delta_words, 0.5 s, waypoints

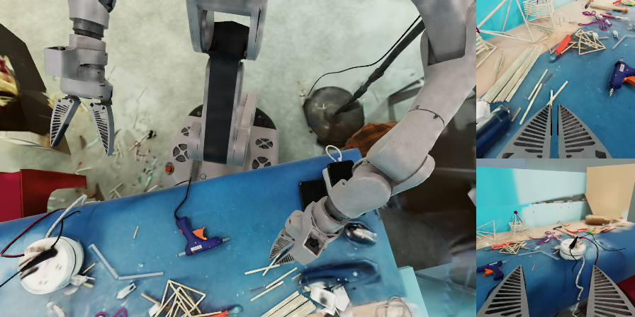R -361 585 151, -16 38 -91, -98 2 18, 119. L 101 729 -114, -41 76 -50, -77 0 63, 11. Base. Camera 765, 0 98 21, 100 0 0

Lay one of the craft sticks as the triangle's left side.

R close 1 L right 2 down 4 near 6 tipaway 0 open 1 B500500500
